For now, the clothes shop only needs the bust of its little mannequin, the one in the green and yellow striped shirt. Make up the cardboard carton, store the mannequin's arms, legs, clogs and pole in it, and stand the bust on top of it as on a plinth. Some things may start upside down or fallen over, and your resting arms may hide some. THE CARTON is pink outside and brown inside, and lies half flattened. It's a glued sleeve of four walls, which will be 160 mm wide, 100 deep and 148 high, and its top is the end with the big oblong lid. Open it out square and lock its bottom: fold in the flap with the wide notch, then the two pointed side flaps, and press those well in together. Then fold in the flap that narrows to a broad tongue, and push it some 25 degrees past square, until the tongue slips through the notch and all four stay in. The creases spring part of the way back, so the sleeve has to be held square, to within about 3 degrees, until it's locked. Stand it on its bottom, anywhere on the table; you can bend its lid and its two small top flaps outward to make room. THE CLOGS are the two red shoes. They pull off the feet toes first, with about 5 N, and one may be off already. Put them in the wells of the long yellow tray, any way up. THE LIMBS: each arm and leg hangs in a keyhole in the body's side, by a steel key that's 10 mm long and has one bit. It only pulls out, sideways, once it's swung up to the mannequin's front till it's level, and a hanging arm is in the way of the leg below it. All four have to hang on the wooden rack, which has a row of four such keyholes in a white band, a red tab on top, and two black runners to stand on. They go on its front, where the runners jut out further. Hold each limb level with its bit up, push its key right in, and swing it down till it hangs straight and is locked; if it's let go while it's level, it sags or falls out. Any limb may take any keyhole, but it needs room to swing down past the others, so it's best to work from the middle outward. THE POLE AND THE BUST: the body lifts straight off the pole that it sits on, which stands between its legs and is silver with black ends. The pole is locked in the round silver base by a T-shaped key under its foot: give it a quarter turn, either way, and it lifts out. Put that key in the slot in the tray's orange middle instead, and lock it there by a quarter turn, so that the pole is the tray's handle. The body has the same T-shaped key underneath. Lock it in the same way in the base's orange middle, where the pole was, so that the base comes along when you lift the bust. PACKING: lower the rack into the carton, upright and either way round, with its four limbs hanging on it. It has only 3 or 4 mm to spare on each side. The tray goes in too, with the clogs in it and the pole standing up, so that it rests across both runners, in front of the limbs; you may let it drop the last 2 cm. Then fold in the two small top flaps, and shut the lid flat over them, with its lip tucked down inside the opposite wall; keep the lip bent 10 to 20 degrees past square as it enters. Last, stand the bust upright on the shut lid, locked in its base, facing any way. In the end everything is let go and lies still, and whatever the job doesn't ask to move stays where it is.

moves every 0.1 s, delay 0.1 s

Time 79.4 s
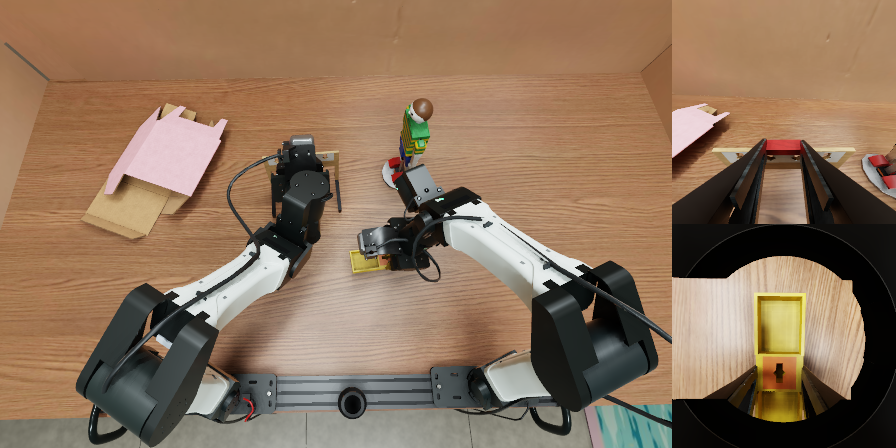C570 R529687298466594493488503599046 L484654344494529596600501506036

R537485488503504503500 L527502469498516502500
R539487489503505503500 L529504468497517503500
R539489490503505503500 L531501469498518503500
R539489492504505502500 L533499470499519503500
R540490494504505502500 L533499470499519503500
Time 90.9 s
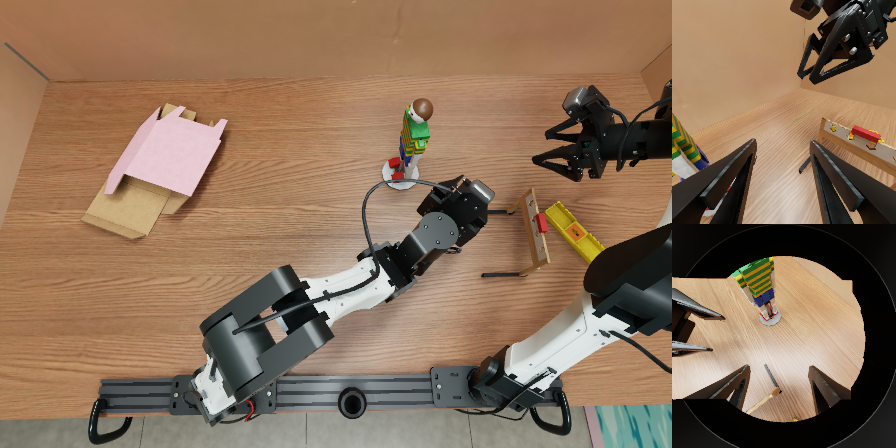C570 R589641339436568536554506584066 L562651325565512575575505434057

R455486520510488511500 L486501507501482498500
R465489516508491509500 L490503505500486498500
R465490515508492510500 L490502506500486498484
R463489516507492511500 L490499507501485497484
R454487515506490513500 L489494508502483496492
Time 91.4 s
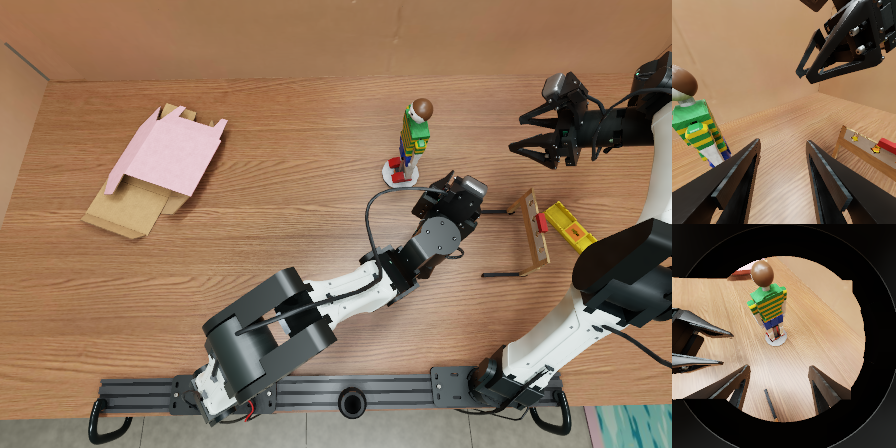C570 R576637344426558534544503590066 L557650328551509586586505448042

R463491513505492511500 L493494506501486496500
R464491513505492511500 L493491507502485495500
R462489513506492512500 L492489508502484494500
R454488515506490513500 L491488508503483494500
R463491511504492511500 L493490505502486495500
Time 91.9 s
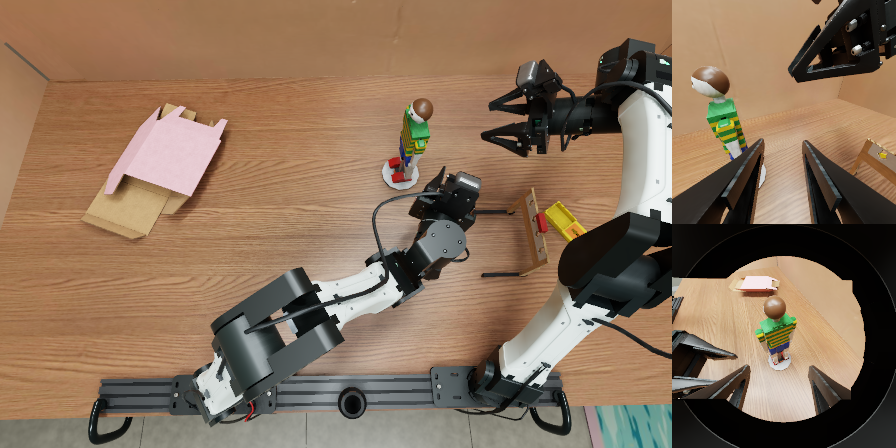C570 R561633348417548529533500594066 L553648331535505593593503465042

R463496510502492511500 L492493505502485496500
R462500510502492511500 L491494505501484496500
R458502510501491511500 L490495506501484496500
R466503506499492510500 L492495504501487496500
R480504503497496508500 L488496506502483496500
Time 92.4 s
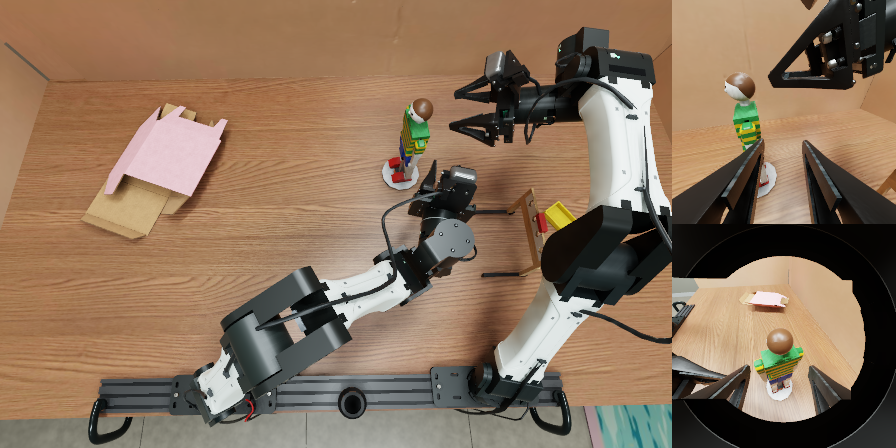C570 R548632351410538521523498597066 L548646334519502598598500481042

R490502503499498506500 L486497507502480496500
R493501502499499504500 L487497505501483497500
R493502500498498504500 L488500504501486498500
R494503500498498503500 L490501503501488499500
R494503500499498503500 L492504504500490500500
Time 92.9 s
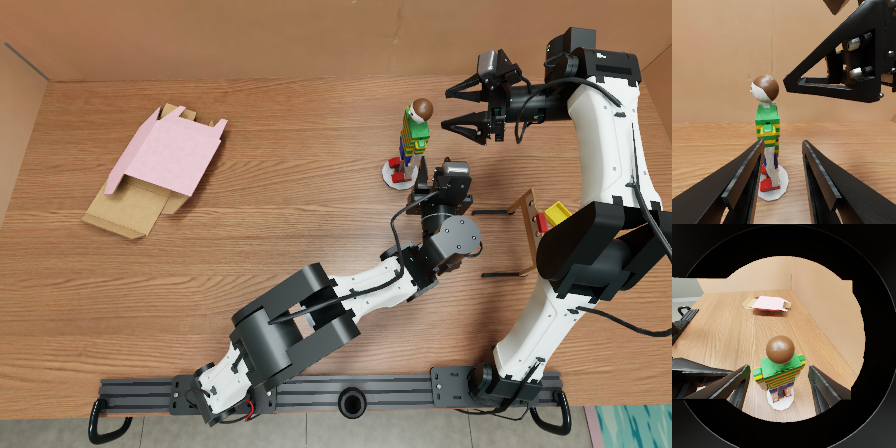C570 R547632352409536521522499597066 L543646336501500600600498499042

R494503501499499502500 L493505504500491501500
R495502500 L493503504500492501500
R497503500 L494503504500492502500
R500502499 L494503504500492502500
R501502500 L494502504500493502500
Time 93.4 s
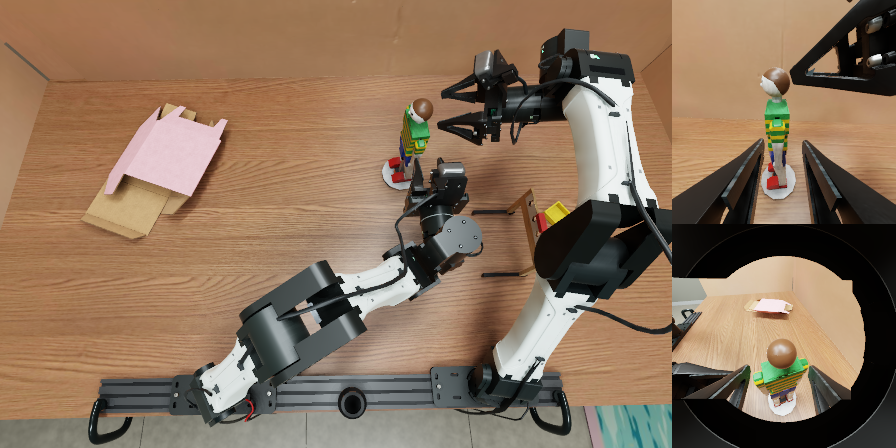C570 R545632352408534520521500598066 L541649337494501600600499506042

L496501503500495501500
L497499503500496501500
L498499503500497501500
L499499503500497501500
L499498503
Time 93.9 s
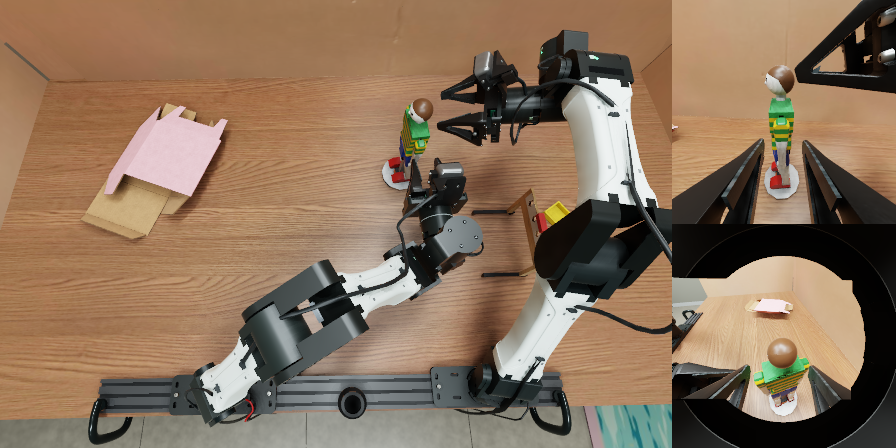C570 R545632352408534520521501598066 L540649337491501600600500509042

L499499503
L499501502
L499501502
L499501501
hold
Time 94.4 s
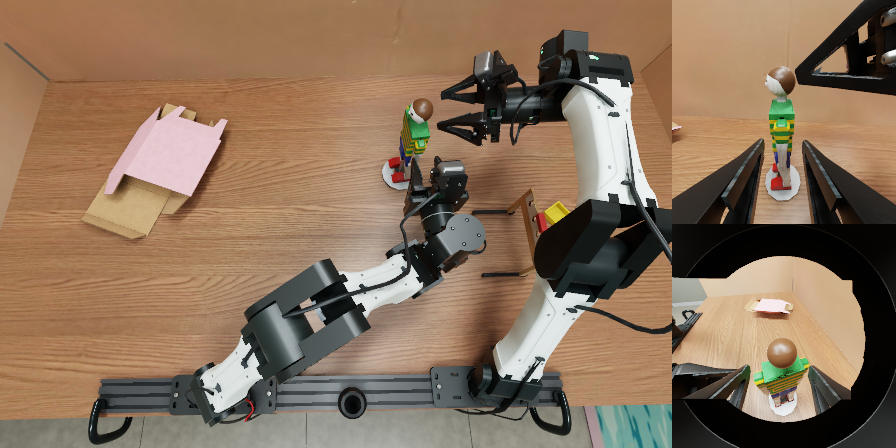C570 R545632352408534520521501598066 L540649338489501599599501511042

hold
hold
R497499496 L502503508501502500500
R494498493 L504506516501503501500
R491497493500500498500 L499503521502500501500
R489491494502500497500 L496497521502499500500
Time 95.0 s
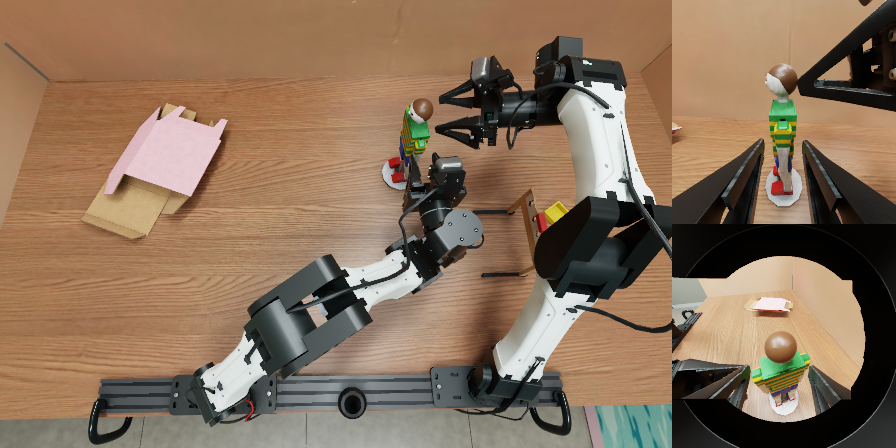C570 R545637352408535519522504597066 L539650342487500599599502513042

R491485493504500497500 L498493512
R491485493503500497500 L501493505
R491487495503500497500 L504497500
R489488496503500498500 L505498499501503499500
R488488496503500498500 L505498499501503499500
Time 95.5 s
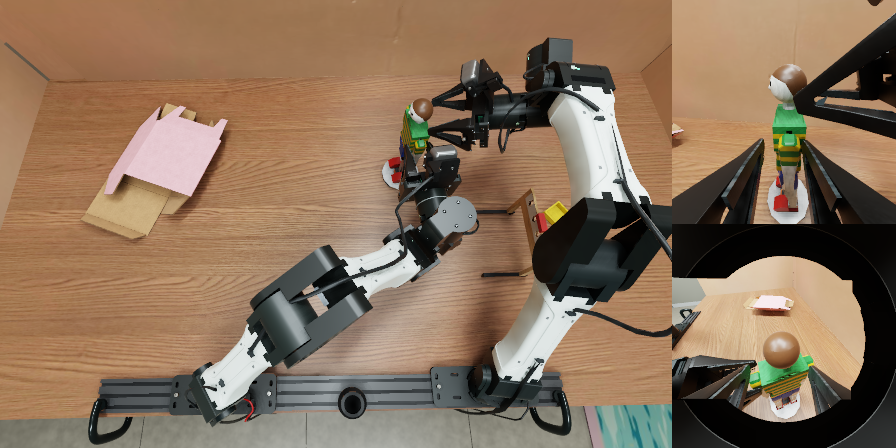C570 R541638352409536519522503598066 L537649345485499599599502515042

R489487496503501498500 L505498499501503499500
R489486496503501498500 L504499499
R492485494 L503499499
R492484496502500499500 L502500499
R493485499504499500500
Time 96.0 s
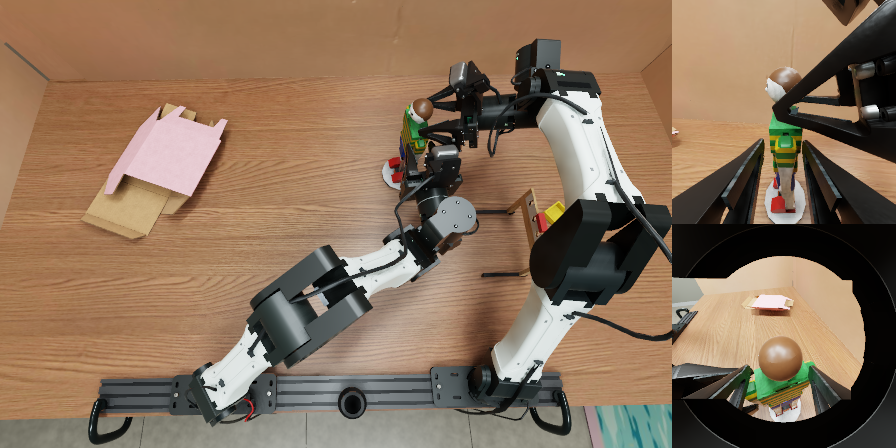C570 R538640353409536519522504597066 L538649345487498599599501513042

R492485501505499501500
R491486503504499502500
R493487500503499502500
R494488498
R495489498
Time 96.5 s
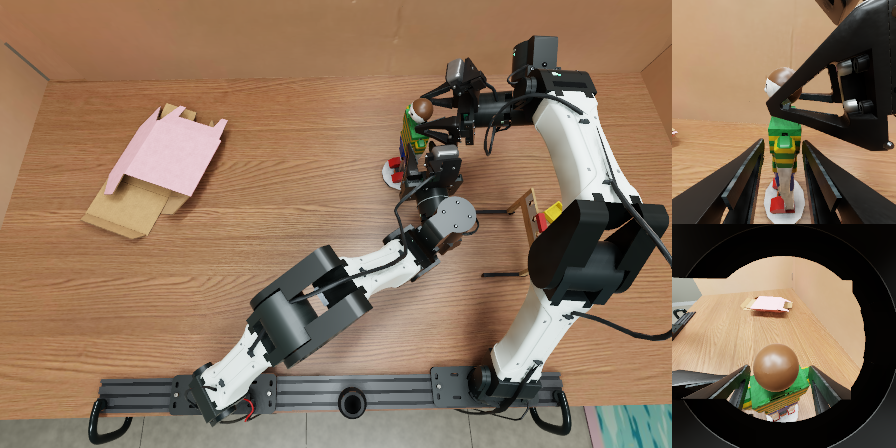C570 R537639355409535520522502597066 L538649345487498599599500513042

R496489497
R496489497
R496489497
R496490497
R497491498
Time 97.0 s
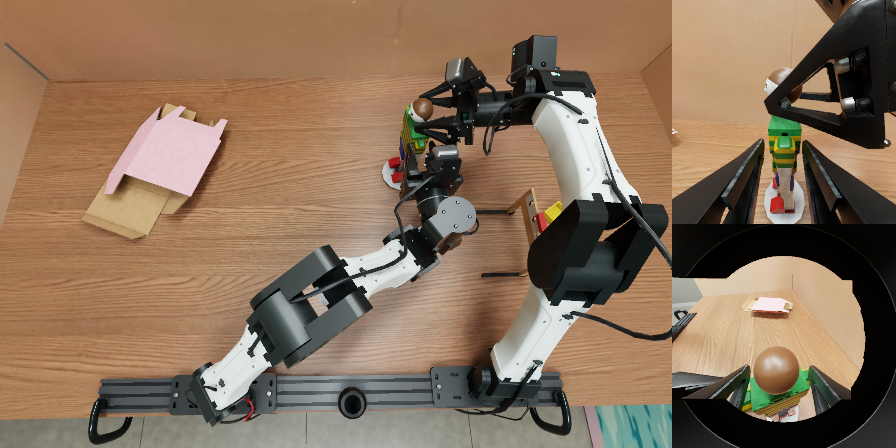C570 R536638354408534520522502598066 L538649345487498599599500513042

R499491499
R500491499
R500492499
R500492499
R500494500
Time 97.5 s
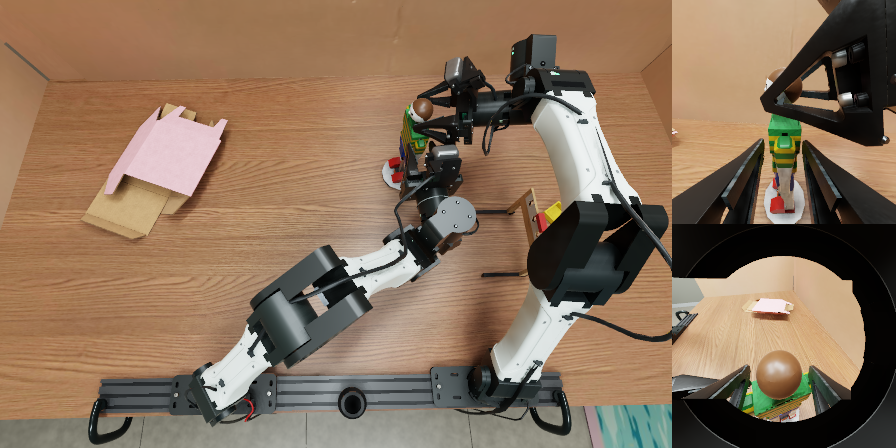C570 R536637354408534520521501598066 L538649345487498599599500513042

R500497501
hold
hold
hold
R500501500499500500469 L500501500500500500470
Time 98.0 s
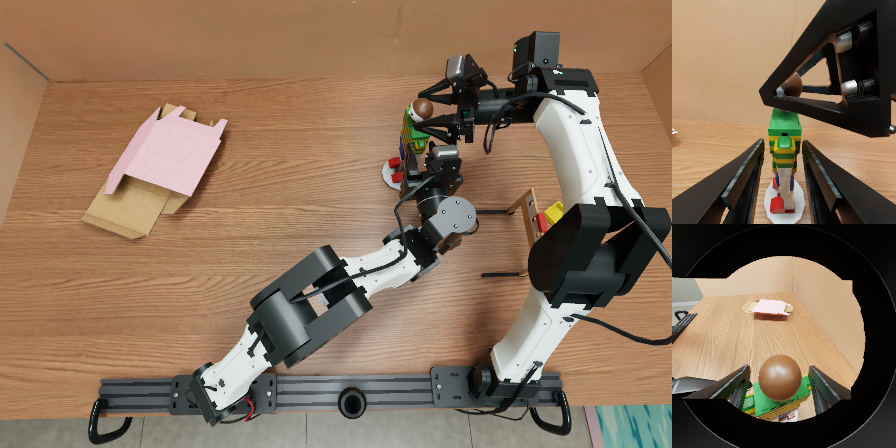C570 R536636354408534520521500598066 L538649345487498599599501513042

R500502500499500500469 L500500500500500500470
R500502500499500500486 L500501500500500500486
R500502500499500500495 L500501500500500500493
R500502500499500500494 L500501500500500500493
R500502500499500500494 L500501500500500500493
R500502500500500500504
R500502501
R500502500
R500502500
R501502500
R500502500
R500502500
R500502500
R500502500
R500502500
hold
R500502500
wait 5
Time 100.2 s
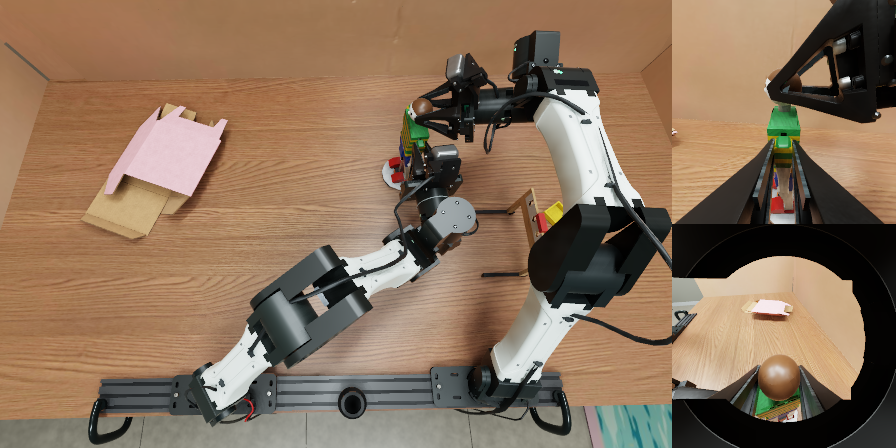C570 R536636354408533520521500598042 L538649345487498599599500513019

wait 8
L500500500497499523490
L500500500494498545490
L500500500491498563490
L500500500490498572490
L499500501489497576490
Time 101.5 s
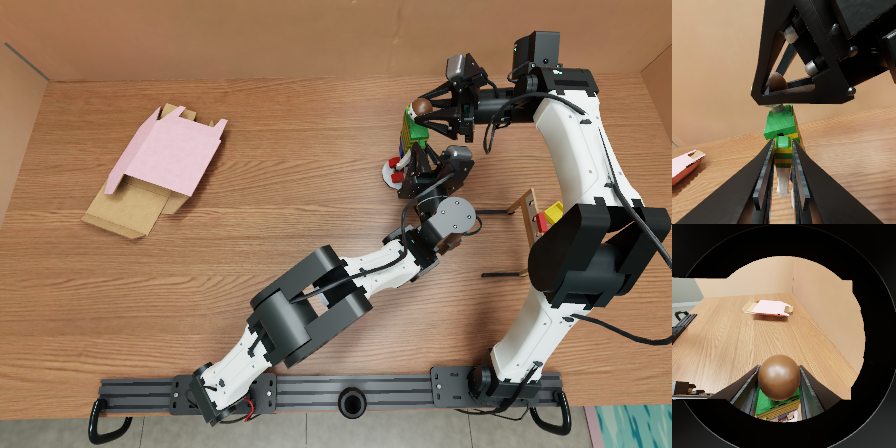C570 R536636354408533520521500598042 L538649345487498599587547512019

L499500500489497578490
L499500500489497580490
L499499500489497580490
L499499500492497558490
L499499500495498536490
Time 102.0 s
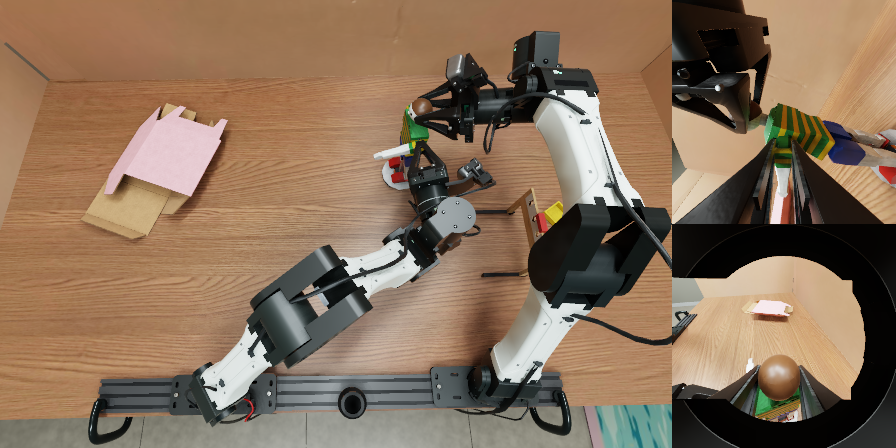C570 R536636354408533520521500598042 L539649345488498599514599504019

L498499500497498517490
L498498501499498508490
L498498501499498504490
L499498500
L499498500
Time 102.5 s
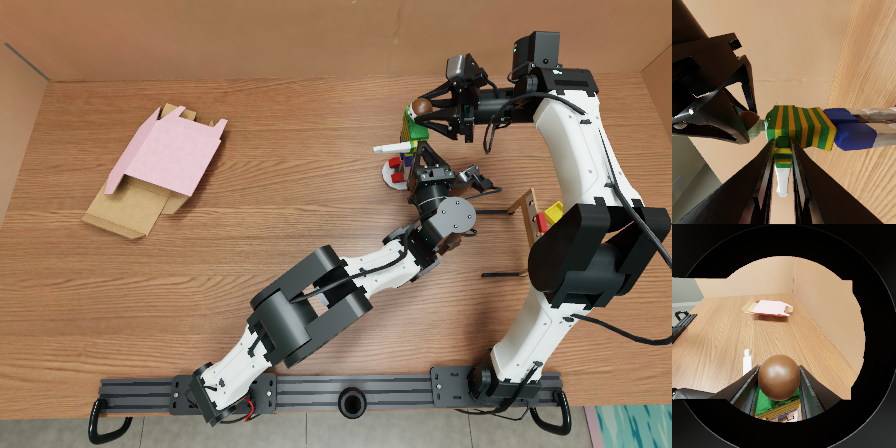C570 R536636354408533520521500598042 L539649345488498599498600501019

L499498500
L498498500
L498498500
L499498500
L499498500
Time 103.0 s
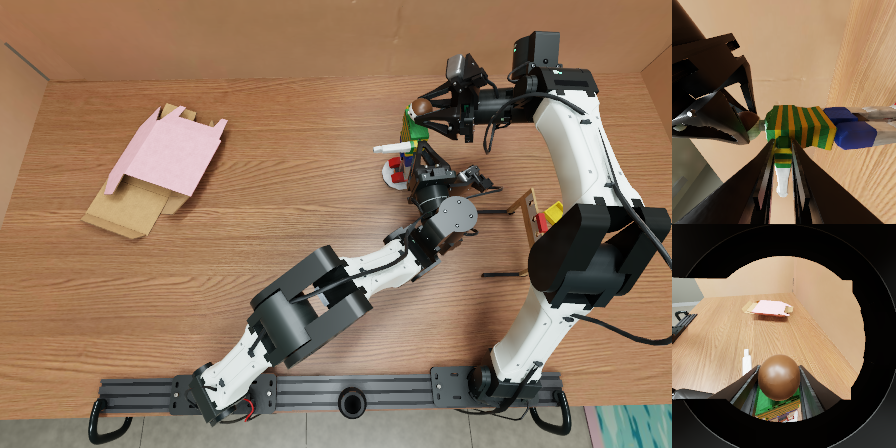C570 R536636354408533520521500598042 L539649345487499599498600501019

hold
hold
hold
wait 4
L497496493
L495494488500498499490
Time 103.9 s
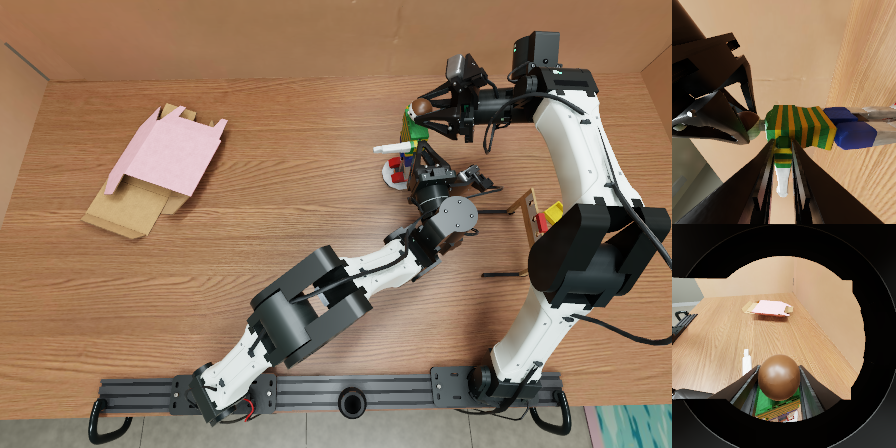C570 R536636354408533520521500598042 L539649345487499599498600501019

L493494486
L493493485
L493492487
L493492489
L499487490502502498490
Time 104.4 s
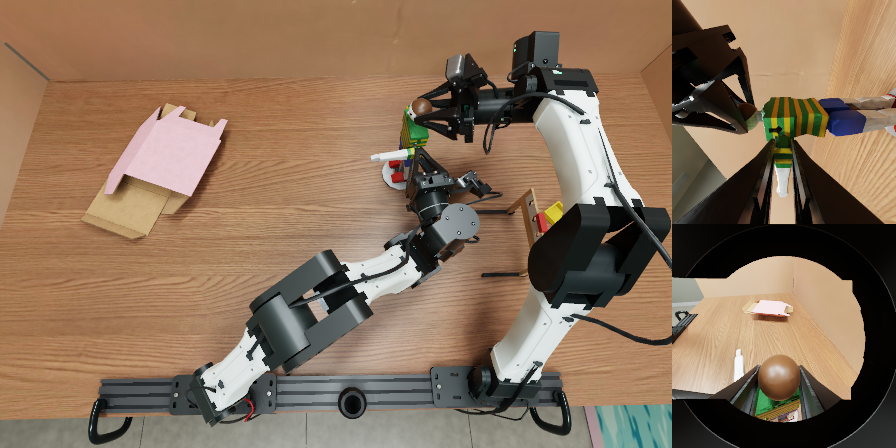C570 R536636354408533520521500598042 L536651342482500598496600499019

L504486493502504497490
L508486496502505497490
L510488498502506497490
L512489500502507497490
L512489500502507497490
L511489500502506497490
L511489500502506497490
L511489500502506497490
L511489500502506497490
L511489500502506498490
L511490500502506498490
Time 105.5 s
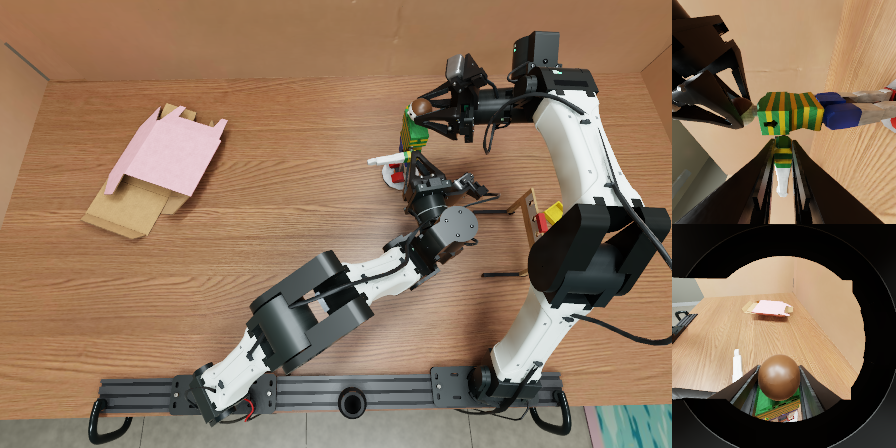C570 R536636354408533520521500598042 L537651341482500598497600499019

L508491500502505498490
L506493499501503499490
L503495499
L501495499
L500496499
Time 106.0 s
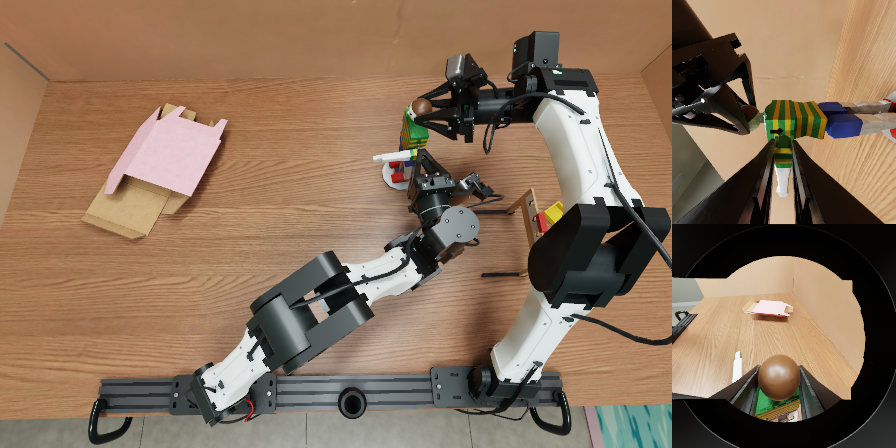C570 R536636354408533520521500598042 L539650341486499599499600501019

L499496500
L499496500
L498497500
L498497500
L499497499
L499498500
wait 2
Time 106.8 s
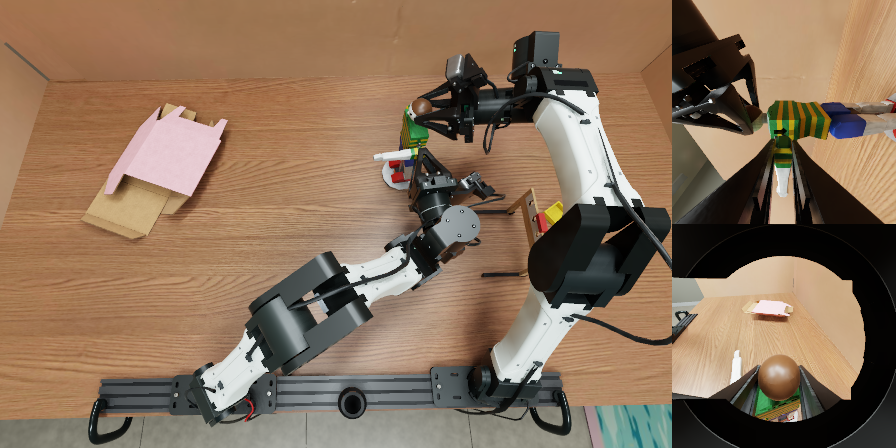C570 R536636354408533520521500598042 L539649341486499599499600501019

hold
R501500500500500500529 L499496495501500499490
R501500500500500500529 L499491491
R500496500501499501517 L500494484501501498490
R498493500 L499500479
R501489503504499502500 L497513479500508501490
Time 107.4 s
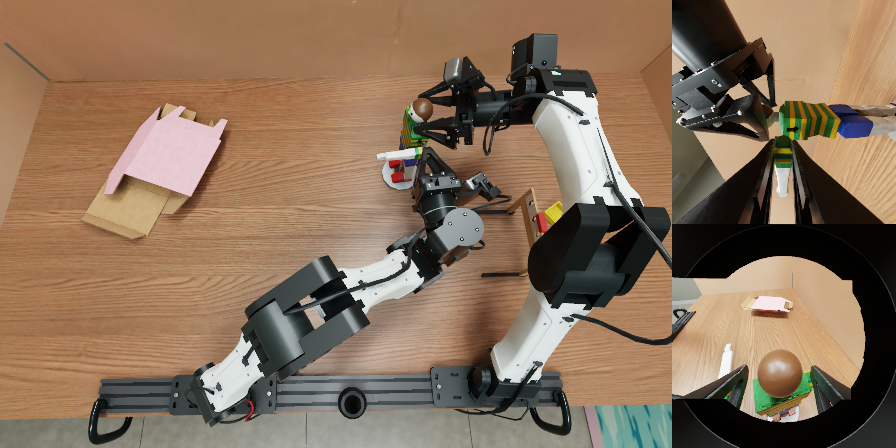C570 R536638354409536520522502598070 L540644338489497599502600503019

R504485505505499502500 L496523482500515502490
R506489505504499503500 L493527487499520502490
R507494506503498504500 L495527490499523502490
R510494504503499504500 L498525490500525501490
R511491503504499504500 L500524491500526501490
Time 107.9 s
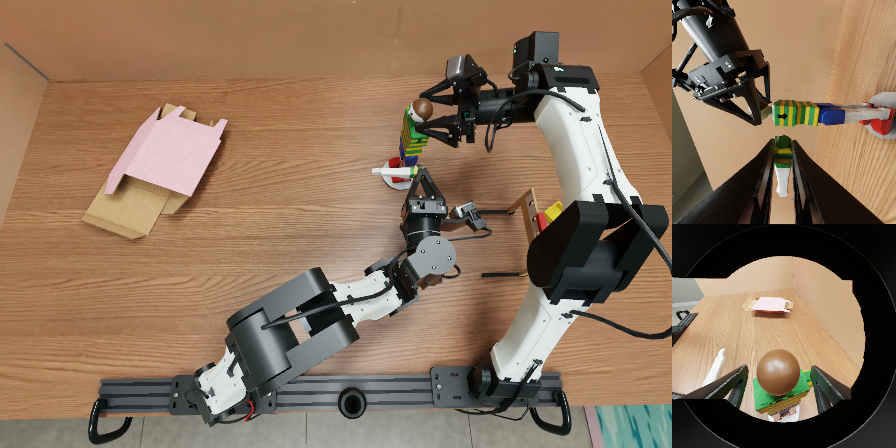C570 R538638354409536519522504598070 L538650330510495599503600504019

R512485500506499503500 L503525491499526502490
R512483500507498503500 L506524489499527502490
R513484501507499502500 L509530489498527502490
R513486502507499502500 L511539489496527504490
R514480498508500501500 L514539488495527504490
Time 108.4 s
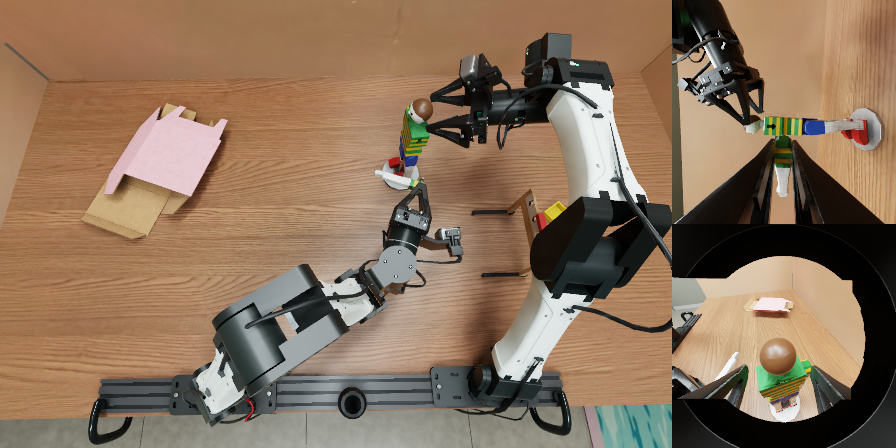C570 R542636353408535519522505597070 L540656326540494591503600505019

R514473495510500499500 L515539487495527504490
R519485489506506497500 L521532490497528502490
R523498484501512495500 L526526492498528501490
R518499483498511496500 L519524495497520501490
R519496479494514496500 L521524494496520502490
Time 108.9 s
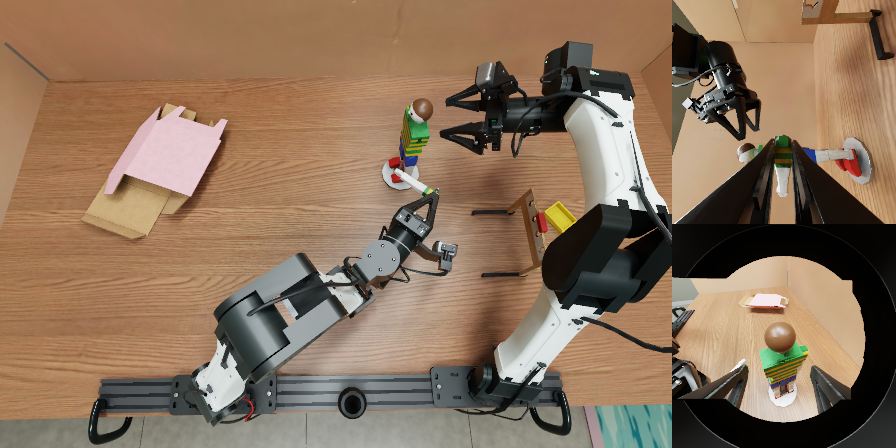C570 R550638349412539527530504595070 L548659322566493574504600505019

R522497478495517495500 L522528494495522503490
R527499473493521494500 L526532494495524504490
R530499472492523494500 L528533493495525504490
R530501472491523494500 L532530491495526504490
R530504473490523494500 L533528491495527503490
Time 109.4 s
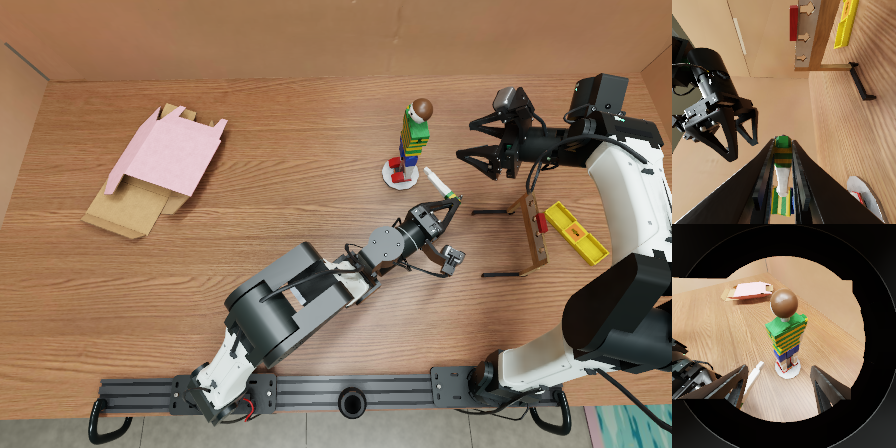C570 R559641340423548543552508585070 L560661320584494553504600504019

R530505474491523493500 L535527492495527503490
R531505474492524492500 L536528492494527504490
R530504475493523492500 L537528490494526504490
R530504477493522493500 L538526488495526503490
R523502484495517494500 L528527490495520503490
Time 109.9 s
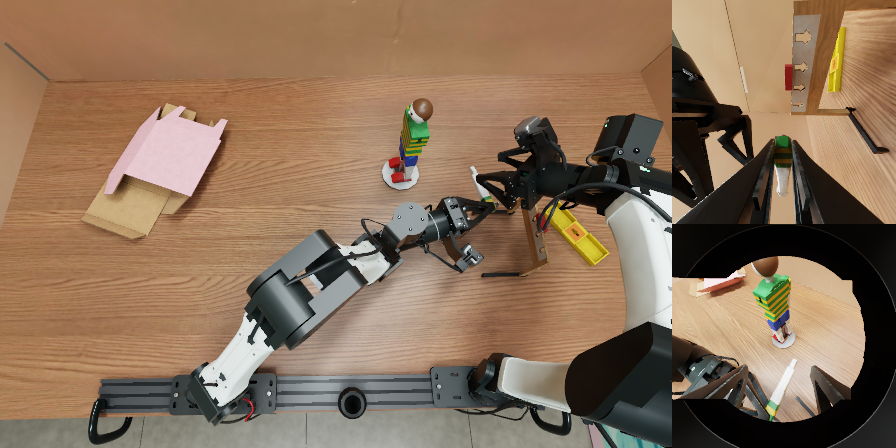C570 R570646329442560555575513565070 L577661317597495524504600503019

R524504482495517494470 L528526489496519504490
R526505478495519493470 L532525490497519504490
R521501483497515494486 L524524492497515504490
R522501481496516494500 L512527491497510504490
R524505477494518494500 L503530492496506504490
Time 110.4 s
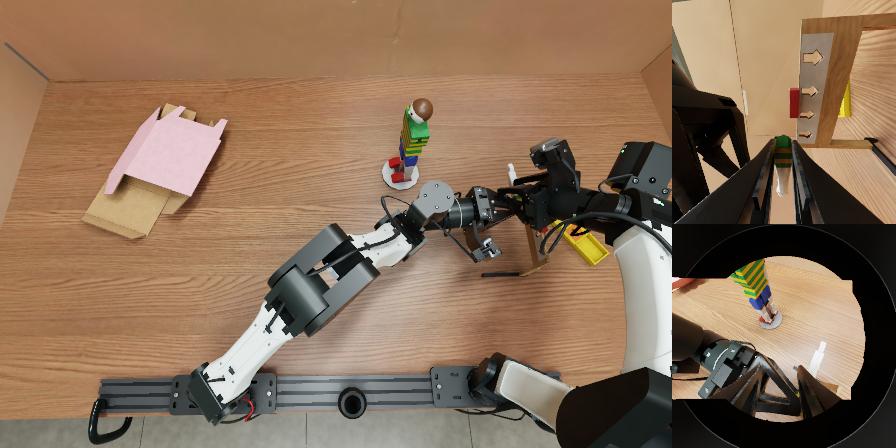C570 R578650322458569559587512548041 L587659316600495506505600504019

R529508471492522493500 L501531495496504504490
R530507472493522492500 L501532496496502504490
R523504480495516493500 L501531497496502504490
R520504482495515494500 L500526498496501504490
R519504483496514495500 L500514498497501502490
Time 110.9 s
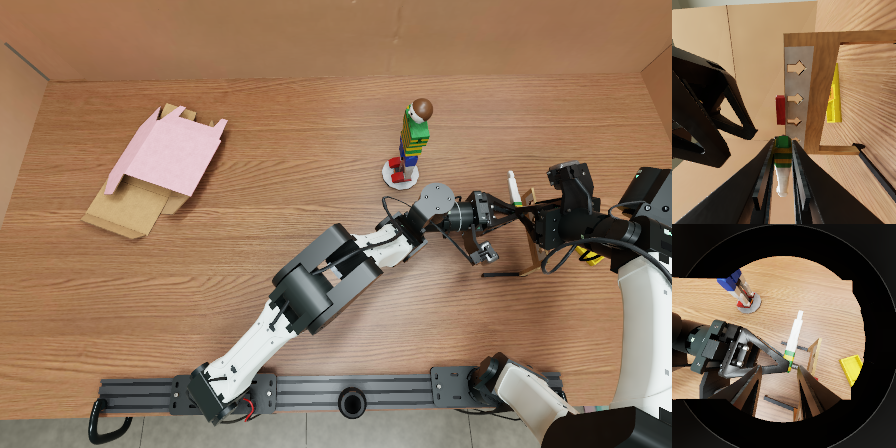C570 R587654313476577559596509526041 L588666315600498503502600501019

R519503482496513495500 L500504499
R516501485497511495500 L499502499
R513500488498510495500 L499502500
R511499489499509495500 L499502500
R511498490500508496500 L500502500
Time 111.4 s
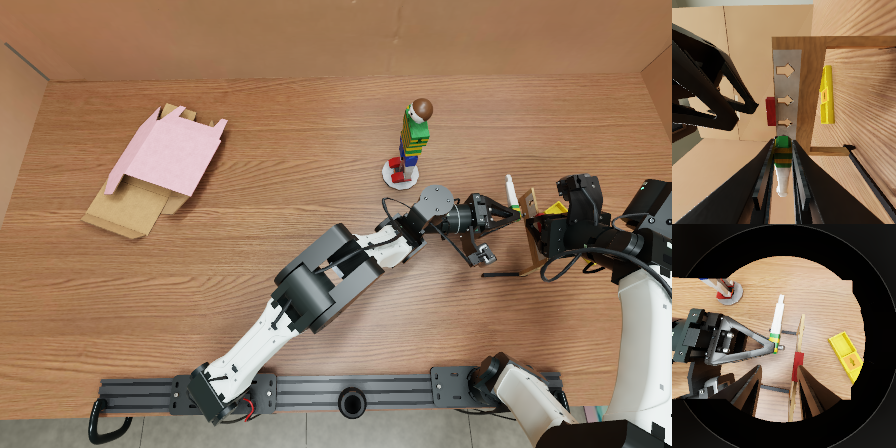C570 R592656308488581557599506513041 L588666315600499503501600500019

R511497491500508496500 L500502500
R511497492500508496500 L500502500
R510497492500507496500
R509497493501506496500
R506496495502504497500
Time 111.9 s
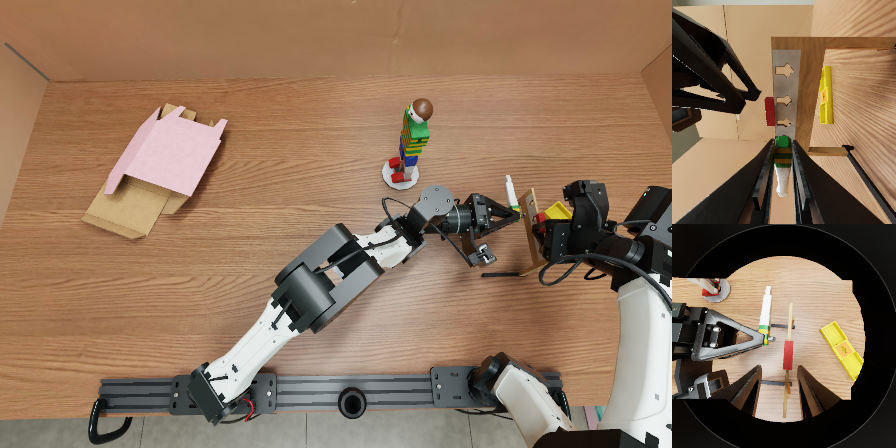C570 R595657305494583555600503506041 L588667315600499503501600499019

R505495497502503497500
R504494499502502498500
R504494499502502498500
R503494499503502498500
R503494500502501498500
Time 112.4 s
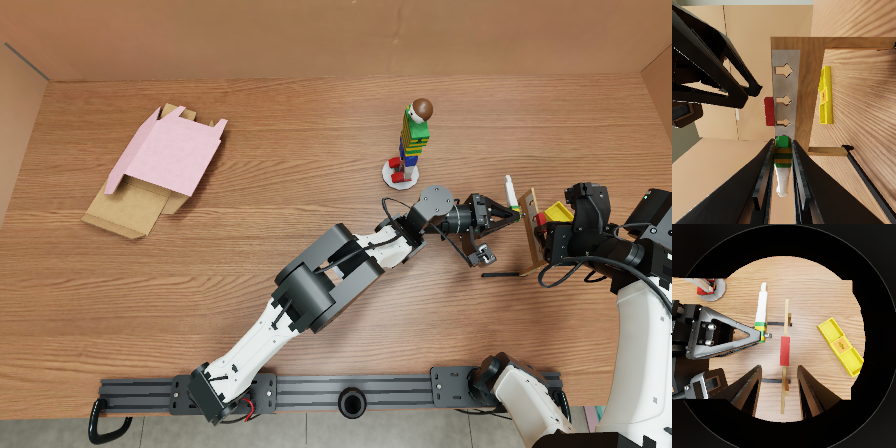C570 R596657304496583556600502504041 L588667315600499503501600499019

R501496500
hold
hold
R500502504501500499500 L503501499
R499505508 L507501497
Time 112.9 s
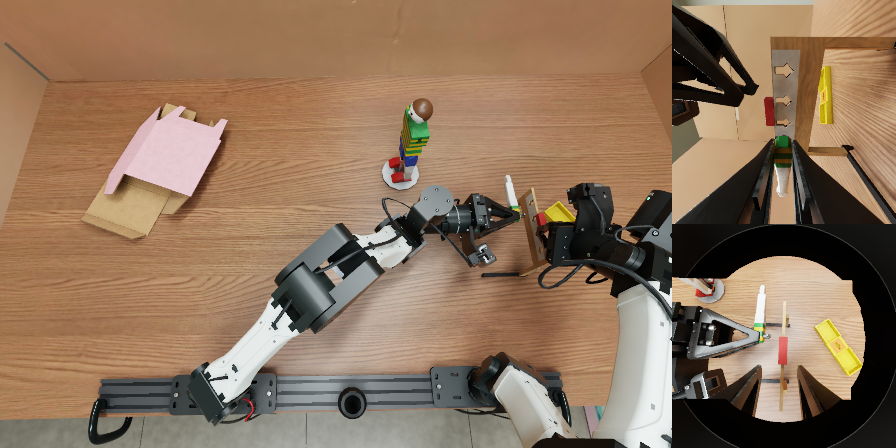C570 R596656305498582557600500503041 L588667315600499502501600499019

R499509508 L510501497
R497513505 L512497498
R496512503 L509494502
R495513503498499501500 L505493504
R495513505 L502494506
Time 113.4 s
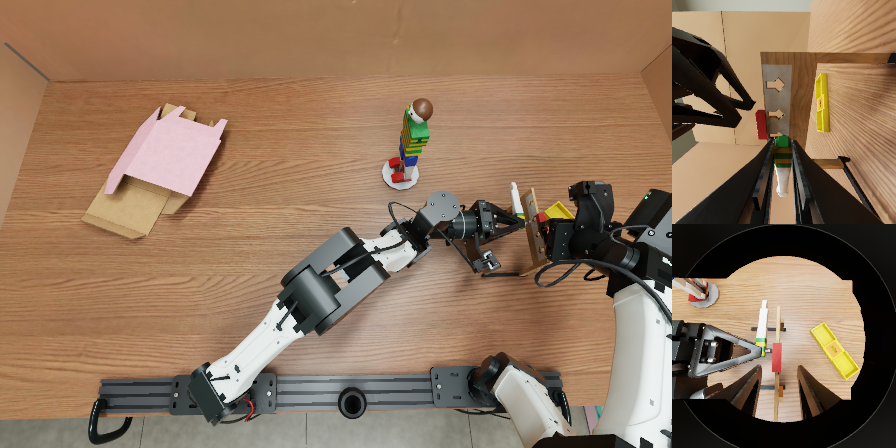C570 R598657307501580559600498501041 L591669312600499500501600499019

R494514504 L502495506
R496514502497500502500 L502495506
R497515501497500503500 L501495506
R497513501497500502500 L501495505
R496511500497499502500 L500496503
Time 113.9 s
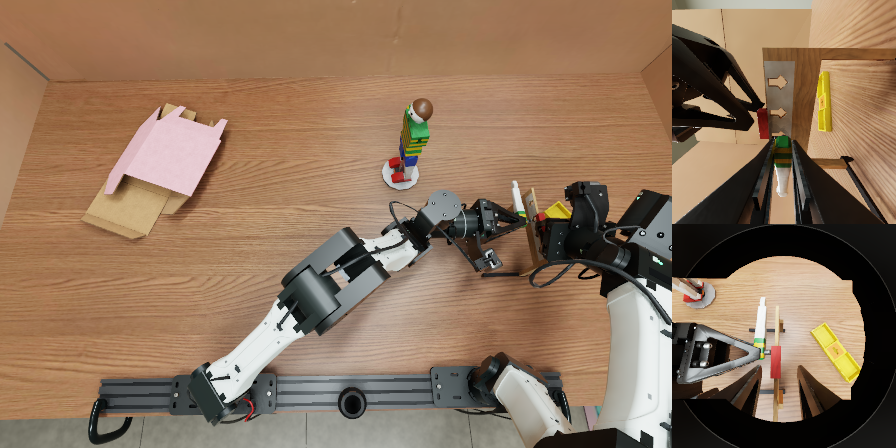C570 R598660308501581559600499500041 L591668313600499501501600499019

R496508500498499502500 L500497502
R496507501 L500498502
R496507501 L500498501
R497507501 L499498501
R496506501
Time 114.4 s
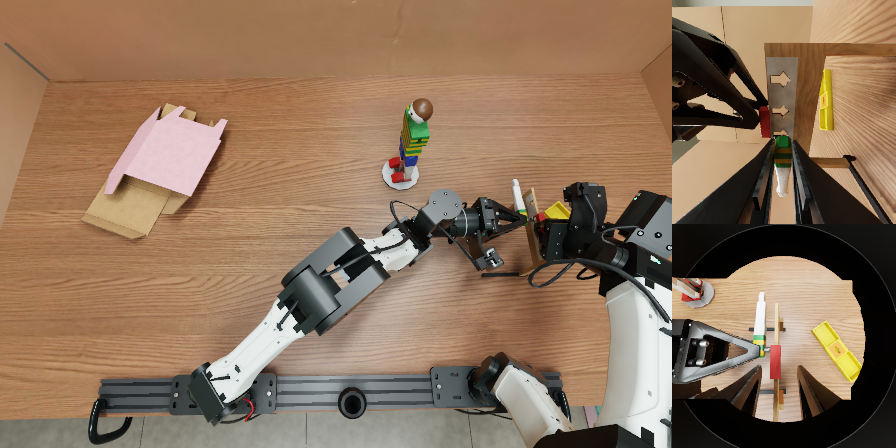C570 R598661307501581558600500500041 L591668313600499502501600499019

R497503501
R497501501
hold
hold
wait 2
R499500500500500500460 L501499500
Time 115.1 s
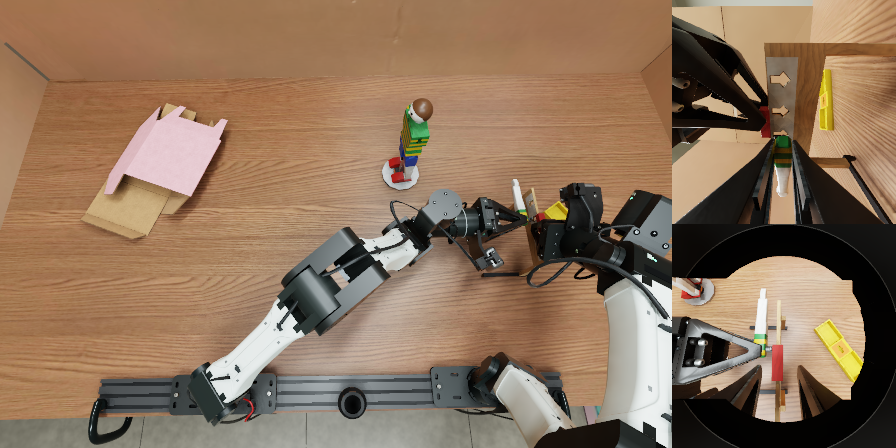C570 R597662308500582558600500500041 L591668313600499502501600499019

R499500500500500500460 L502498501
R500500500500500500485 L502498501
R501500500500500500490 L502497501
R501500500500500500490 L502497501
R501500500500500500490 L502498502
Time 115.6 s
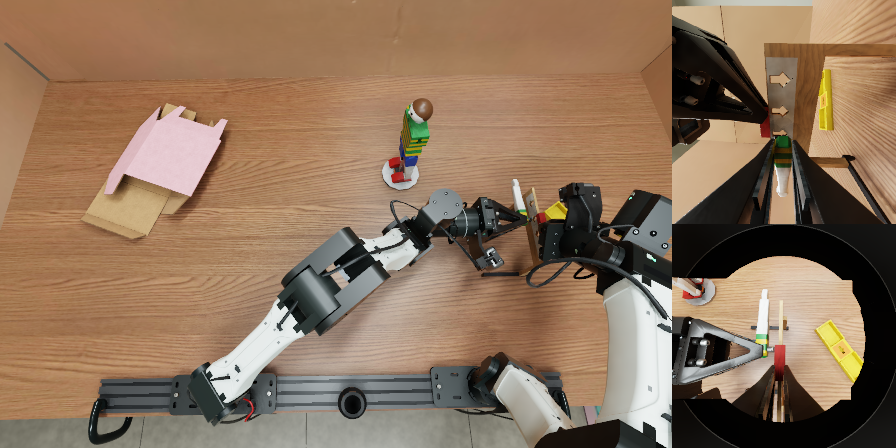C570 R597662308499582558600500501011 L591667313600499502501600499019

L501499501
hold
L500503500
L500503500
L500503500
L500502500
L500502500
L500502500
L500502500
L500502500
hold
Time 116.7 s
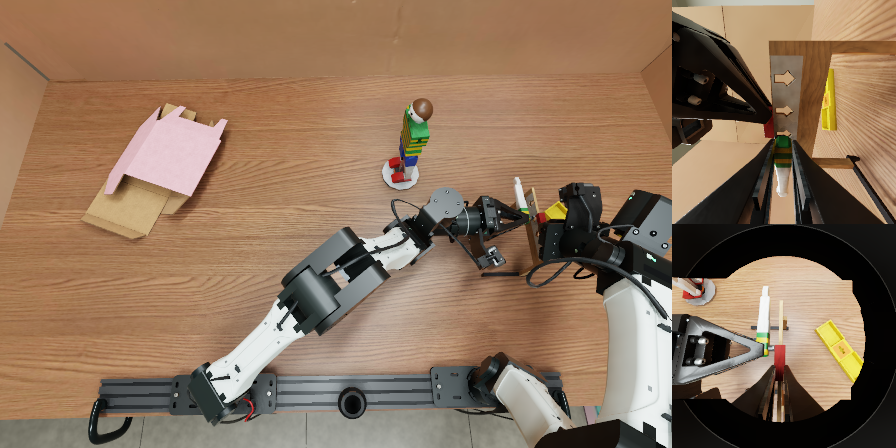C570 R597662308499582558600500501011 L592667314600499502501600499019

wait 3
L501500500
L502500500
L503501500
L504501500
L503500499
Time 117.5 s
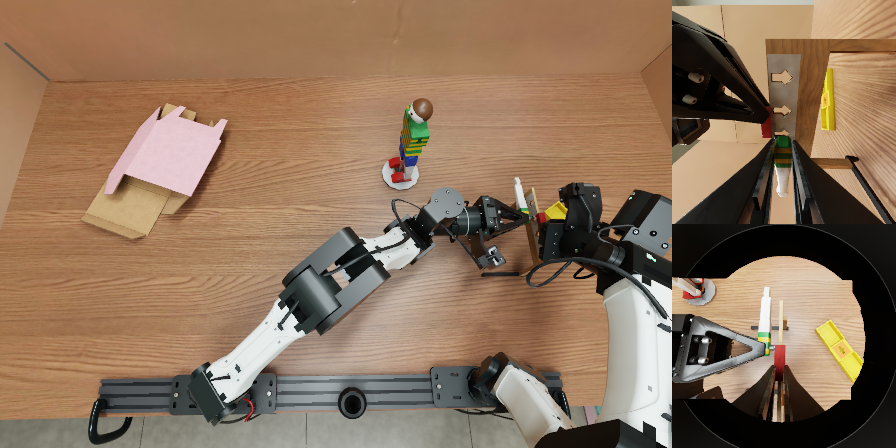C570 R597662308499582558600500501011 L592667314600499502501600499019

L502500499
L502499498
L502499498
L502499498
L502499498
L502500498
L501500498
L501500498
hold
